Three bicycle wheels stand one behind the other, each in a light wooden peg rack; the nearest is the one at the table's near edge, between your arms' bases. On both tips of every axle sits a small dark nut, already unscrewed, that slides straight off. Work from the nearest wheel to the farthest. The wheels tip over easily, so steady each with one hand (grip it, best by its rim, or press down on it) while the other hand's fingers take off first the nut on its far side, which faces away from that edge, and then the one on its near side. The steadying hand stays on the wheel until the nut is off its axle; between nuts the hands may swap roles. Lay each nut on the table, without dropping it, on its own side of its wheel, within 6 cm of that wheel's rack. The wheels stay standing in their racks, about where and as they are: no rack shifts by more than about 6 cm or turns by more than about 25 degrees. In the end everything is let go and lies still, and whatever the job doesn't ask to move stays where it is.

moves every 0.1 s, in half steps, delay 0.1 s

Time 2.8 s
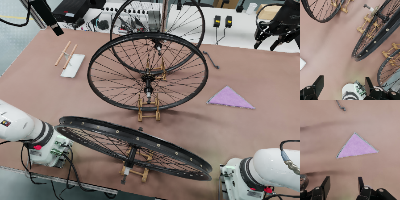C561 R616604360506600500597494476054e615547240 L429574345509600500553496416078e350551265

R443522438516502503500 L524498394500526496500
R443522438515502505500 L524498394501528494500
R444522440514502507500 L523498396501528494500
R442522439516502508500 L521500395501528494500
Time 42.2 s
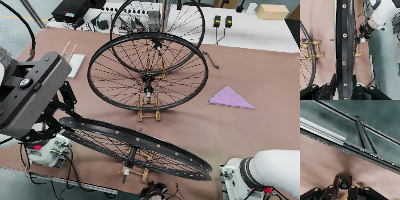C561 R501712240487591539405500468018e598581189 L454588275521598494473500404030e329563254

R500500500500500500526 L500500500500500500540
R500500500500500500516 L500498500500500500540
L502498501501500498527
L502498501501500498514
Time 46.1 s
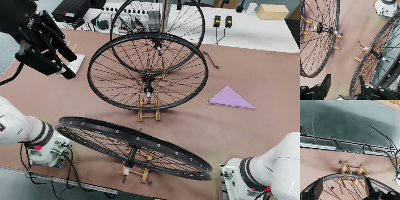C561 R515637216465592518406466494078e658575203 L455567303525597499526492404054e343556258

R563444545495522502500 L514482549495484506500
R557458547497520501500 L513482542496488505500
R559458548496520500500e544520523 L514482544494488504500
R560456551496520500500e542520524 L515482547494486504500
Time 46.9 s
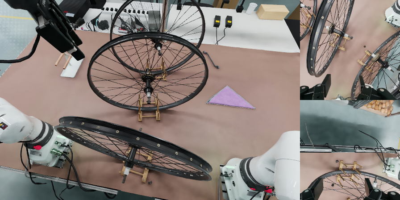C561 R525613217455589510411454505078e671583208 L458565315524597500539490409054e349552263

R554454568489524499500 L518484555495484502500
R550468563493522497500 L517484548496488503500
R552470569491524496500 L519484549496488503500
R551470575491526496500 L522484552496486500500
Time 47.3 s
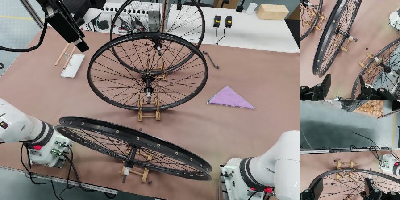C561 R529602221450586507415449512078e675586209 L458565322524597500546489412054e352551265

R552466582488528497500 L524486556496484500500
R544478576489526495500 L523488549496486500500
R544482585487526494500 L523488553497486501500
R542484593487528494500 L525488559497484501500
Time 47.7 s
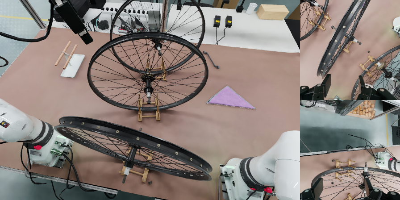C561 R534592226445584504418446520078e677588210 L459565328524597500552487416054e355550268

R541484599487530494500 L526488561497484501500
R541484610486532493500 L532490573496480500500
R541488615484534492500e490486498 L536494583494476499500
R541490619484534492500 L539496591494474499500
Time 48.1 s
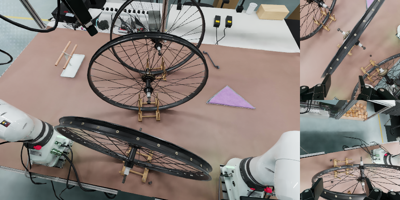C561 R539583235441581501423444530078e678589210 L461564336524597501561486422054e358548272

R539498623483534490500 L541502595493474501500
R537502624481534489500 L544506594493472501500
R534508625481534489500 L546508590493472501500
R530514627482536487500 L547514587491472500500
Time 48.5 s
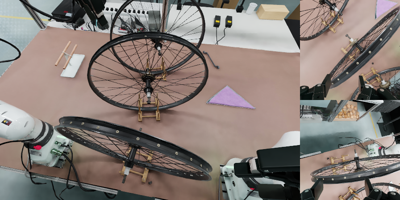C561 R543575248437578500429443542078e678589210 L465567349523597502572484432054e363547279

R525518629480536486500 L546520584491472500500
R523522628481534484500 L546524581491472500500
R518528630479534483500 L546532575490474502500
R514532635477532483500 L549540570490474502500
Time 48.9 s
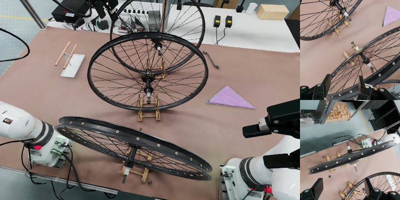C561 R548570261434575502437443553078e676587209 L469572360522598502581483444054e367546288

R509534635476532480500 L551542564490474502500
R506538638476532480500 L551550555490476502500
R505540639475532479500 L551554551490476502500
R503542639476532480500 L549556545490478502500
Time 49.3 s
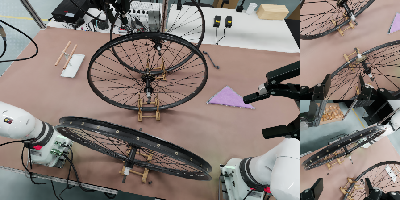C561 R550568275433574502444448564078e672582209 L475581367519598501588483456054e371546295

R500546640475532482500 L548560538490478502500
R499548641475534482500 L548564534490478502500
R498552641475534482500 L546566529490480502500
R498556641475534482500 L546570524489480504500
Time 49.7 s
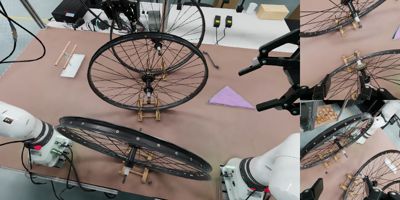C561 R551567290432573502452453574078e667576211 L481591371517599499593484466054e374547302

R498560641476532480500 L543574521491480505500
R496562640476532480500 L543576516491482505500
R496566640475532482500 L543580512489482504500
R494570639474534481500 L540582508489482504500
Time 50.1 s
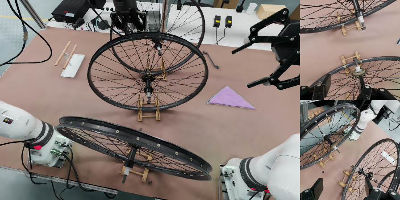C561 R551567305431572504461458582078e662569215 L486602372514599497596486476054e377548309

R493572636474534481500 L539580507489482504500
R492576633471534482500 L538580505489482504500
R488580632471534482500 L537582502489480504500
R487582629470534484500 L535580501489480504500
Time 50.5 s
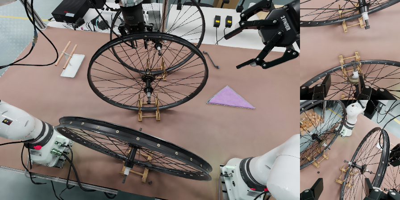C561 R551569320431572507473466590078e657562220 L491615372511599494598488485054e381550314

R482588627467534485500 L533582500489480504500
R478592622466536488500 L530582501489480504500
R468598613460538490500 L527582499489480504500
R463604602460538492500 L522578500489480504500
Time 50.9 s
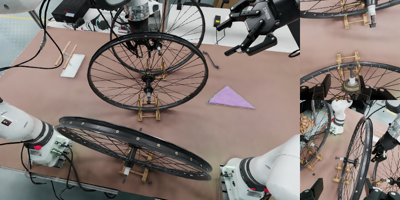C561 R549573335431572509487475596078e651557226 L495627371509599490599491495054e384552319

R469596578465530490500 L517558501492484503500
R467598555472522489500 L512550503495488502500
R469596538477516489500 L508542506496492500500
R468596529481514489500 L506538505498494499500
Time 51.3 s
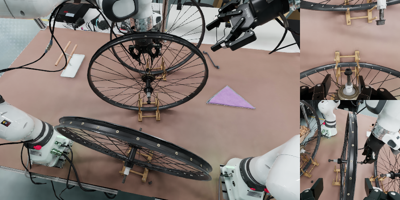C561 R545577342431572509497484599078e646553231 L496636369507599487600493501054e386554323

R469596523481512489500 L506534507
R472598518484510488500 L506530507
R474596517484510488500 L506526507
R477594516484508488500 L506522507
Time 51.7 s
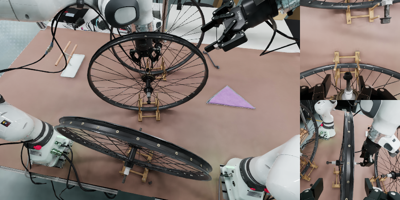C561 R542580344431571510499486599078e644552232 L497641369507599487600493502054e386555323

R478594514484508488500 L506520507
R478592514484508486500 L506520507
R476592513486506487500 L506518507
R479588512486506487500 L505514509
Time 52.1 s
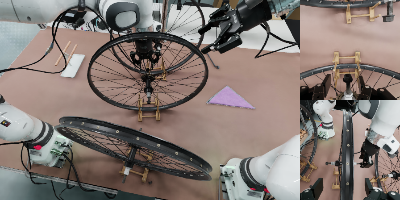C561 R541582344431571510500487599078e644552233 L497643368507599487600493502054e387555323

R483584512486506487500 L506510510
R488580512486506487500 L506506512
R489578510486506487500 L506504512
R489578510486506487500 L506502512
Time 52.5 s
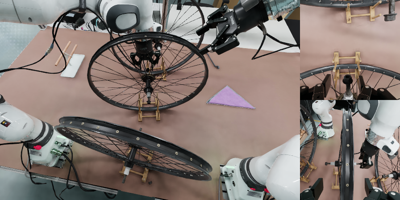C561 R540583344431571510500487599078e643552233 L497644368507599487600493502054e387555324

R489578510486506487500 L506502512
R489578510486506487500 L505502509
R489578510486506487500 L505502509
R490570511488504488500 L506502507
R495550511492502489500 L506502507
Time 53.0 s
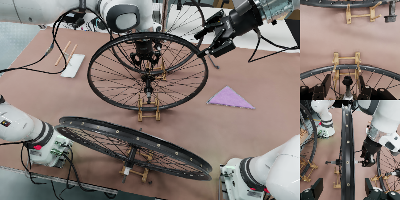C561 R539590344433574508502491600078e642551234 L497644369507599487600493502054e387555324

R500524509496502494500 L506502507
R505506504 L506500507
R506496501 L504500506
R507496499 L504500506
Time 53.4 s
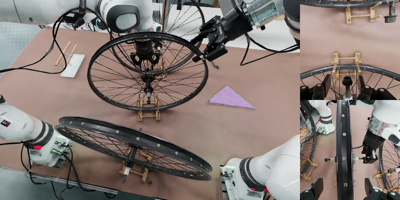C561 R538593345434575507502493600078e640550236 L497645369507599487600493503054e387555324

R507496499 L504500506
R507496499 L504500506
R507496499 L504500506
R507496499 L504500506
R507496499 L504498506
R507498499 L502498505
R507500499 L502496505
R508500497 L503496504
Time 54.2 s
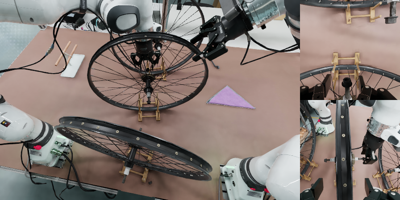C561 R538593346434575507503493600078e640550236 L497645369508599487600493503054e387555324

R506500496 L503494504
R504500495 L503494504
R504500495 L503494504
R504500495500498500460 L505494503
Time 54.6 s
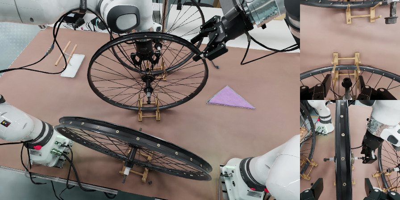C561 R538593346435575507503492600078e640550236 L497645369508599487600493503054e387555324

R504500495500498500460 L509492500
R504500495500498500460 L509492500
R504500495500498500460 L507494499
R503500495500498500460 L505494498497500501460
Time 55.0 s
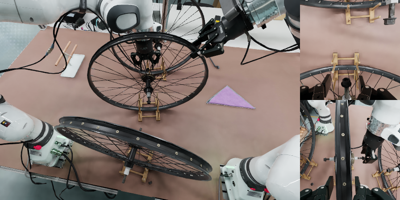C561 R538593346435576507503492600037e640550236 L498645370508599487600492503054e387555324

R503500495500498500463 L505496498497500501460
R503500495500498500470 L505496498497500501460
R503500495500498500470 L504496497497500501463
R503500495500498500469 L504496495497500501479
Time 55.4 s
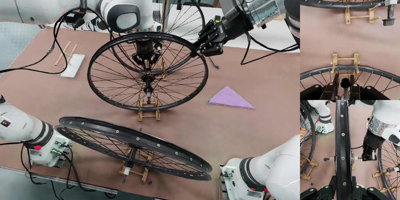C561 R538593346435576507503492600031e640550236 L498645370508599487600492504019e387555325

R503500495 L503496495497500501482
R503500495 L503496495497500501482
R503500495 L503496495497500501482
R503500495 L503496495
R502500496 L503496495
L503496495
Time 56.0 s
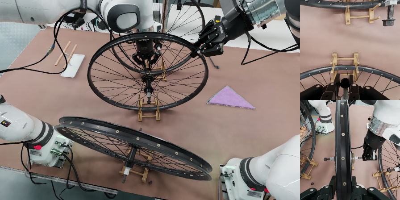C561 R538593345435576507502493600030e640550236 L498645370509599487600492504019e387556325

L503496495
L499496511
L498498528
L496498536
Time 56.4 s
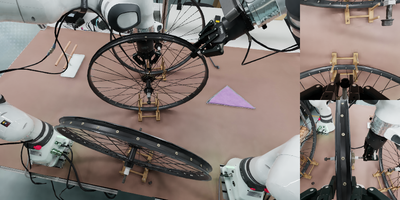C561 R538593345435576507502493600030e640550236 L499644370509599486600492504019e388556326

L495500538
L494500532
L492500525
L491496520
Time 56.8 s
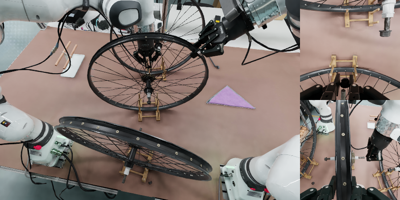C561 R538593345435576507502493600030e640550236 L499644375509599486600492506019e389558328

L490492515
L490484513
L488478512
L485468508503510499490
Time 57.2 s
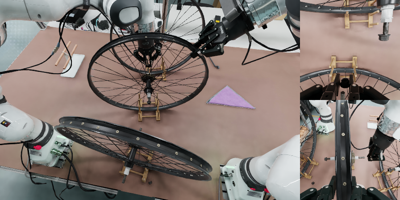C561 R539593345435576507502493600030e640550236 L499643376509599486600492506019e389558329

L483460508504516495490
L473456501509528491490
L462454491510538487490
L453458482510546483490
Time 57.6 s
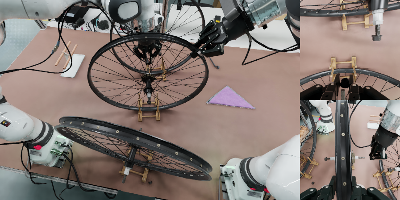C561 R539593345435576507501493600030e640550236 L499639378510599488599489496019e387557327

L447466472509550480490
L441478470511552477490
L437488470511552477490
L433498473514550476490
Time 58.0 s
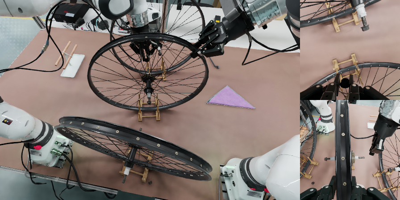C561 R539593345435576507501493600030e640550236 L495633375517598487593480469019e382552321

L432504475514548476490
L433510477514548476490
L432514481514548476490
L431520487513548473490
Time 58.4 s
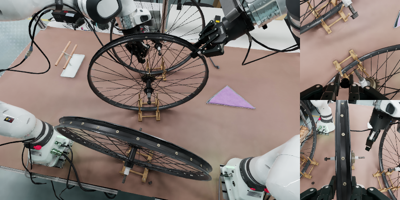C561 R539593345435576507501493600030e640550236 L490633371524596485579472445019e377549311

L431524492513546473490
L428532497514544471490
L429538500515544469490
L431546501515542467490
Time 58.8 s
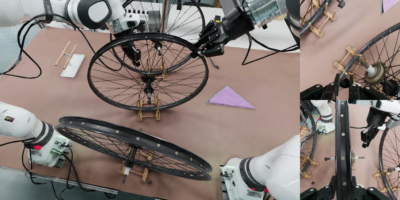C561 R539593345435576506501493600030e640550236 L483637370532593480557464426019e374547305

L430554502515542467490
L434564504516540466490
L436570505517538464490
L442578506517536464490
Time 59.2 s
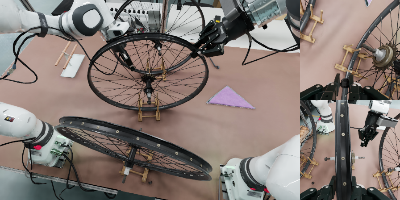C561 R539593345435576506501493600030e640550236 L477647370541588475531460414019e372546303

L445584505519536465490
L454588503519534465490
L463594504519532465490
L473600505517528464490
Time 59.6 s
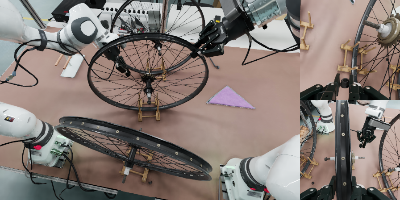C561 R539593345435576506501493600030e640550236 L471658369550581470505463407019e372547307

L478604505516526466490
L484606506517526468490
L487606505519524469490
L491604505519522469490
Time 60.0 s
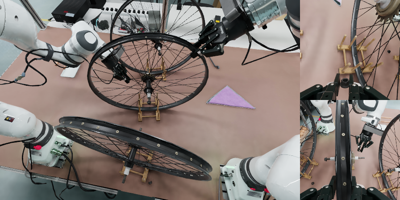C561 R538593345435576507501492600030e641550236 L470673369558574466483470406019e374549316

L492604503518522471490
L495604502520520472490
L500600504519518474490
L510598507521518475490
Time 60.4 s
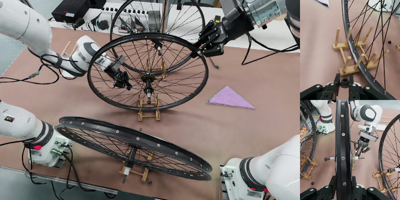C561 R538593345435576507501492600030e641550236 L471687366563568462465480408019e378555329

L514594509520516476490
L515586511519514478490
L511572510517510484490
L508558511514506489490
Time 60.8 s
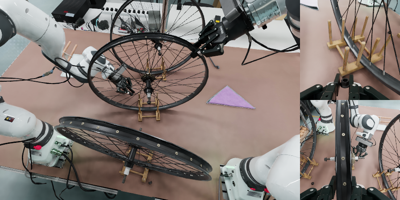C561 R538593345435576507501492600030e641550236 L474700364565563458453491412019e381562340

L506546510512500493490
L505536509512498494490
L503532508511498496490
L499528506510496498490
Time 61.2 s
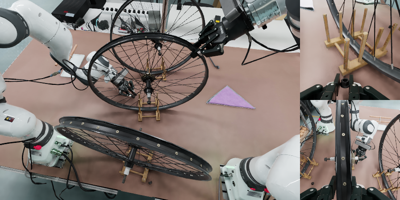C561 R538593345435576507501492600030e641550236 L476706364566561457449495414019e383567346

L498526508510496498490
L497526505510496498490
L497526505510496498490
L495526506509496500490
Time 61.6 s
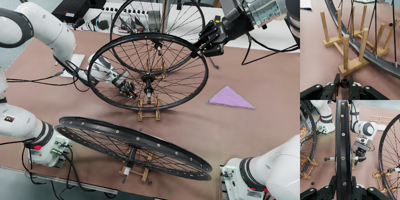C561 R538593345435576507501492600030e641550236 L477708363567561457448497415019e384569348

L494520508509494500490
L491516509508494502490
L489510510508494502490
L489508510508494502490e491496500
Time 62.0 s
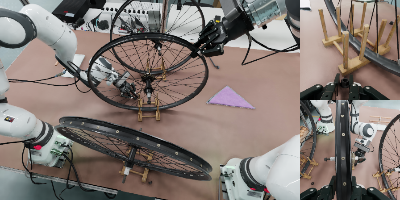C561 R538593345435576507501492600030e641550236 L478710363567560457447498415019e384571349

L487508509508494502490e492496498
L487508509506494501490
L484508510506494501490
L481508511506494501490
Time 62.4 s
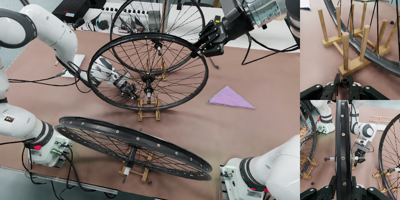C561 R538593345435576507502492600030e641550236 L479710363567561457447498415019e385571349

L481508511506494501490
L481508511506494501490
L481508511506494501490
L481508511506494501490
L483504508504494500490
L485502499
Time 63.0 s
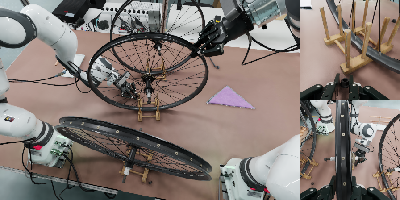C561 R538593345435575507502492600030e641550236 L478711365567562460449500414019e384571350

L487500494
L490500493
L492498494
L492498494
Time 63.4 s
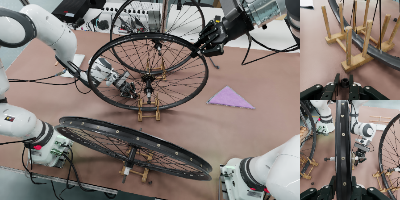C561 R538593345435575507502492600030e641550236 L478711365568562460449500414019e384571350

L492498494
L492498494
L492498494
L492498494
L492498494
L495496496
L496494498
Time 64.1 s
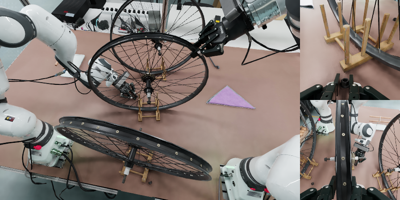C561 R538593345435575507502492600030e641550236 L477712364568562460449500414019e383571350

L498494499
L497492501
L497492501
L497494501
L497494501
L498494499
L498492499
L498492499
L497488501
L497482501
L497482501
L497482501
L496484498
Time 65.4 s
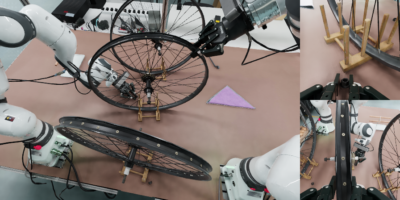C561 R538593345435575507502492600030e641550236 L477711364568562460449500414019e383571350

L496486498
L496488498
L496488498
L496488498
L496488498
L496488498
L496488498
L496490498
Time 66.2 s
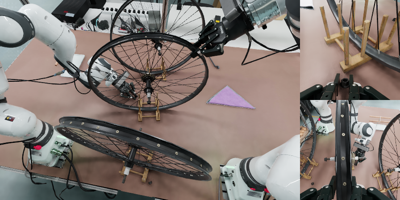C561 R538593345435575507502492600030e641550236 L477710364568562461449501414019e383570349

L498492499
L501496498
hold
hold
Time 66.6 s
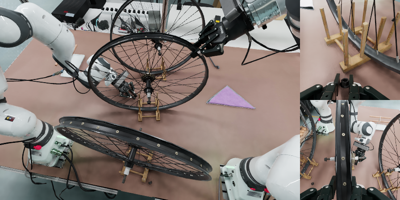C561 R538593345435575507502492600030e641550236 L476709364568563461449501414019e383569348

L503502499
L503502499
L504500500
L504500500
L504502500
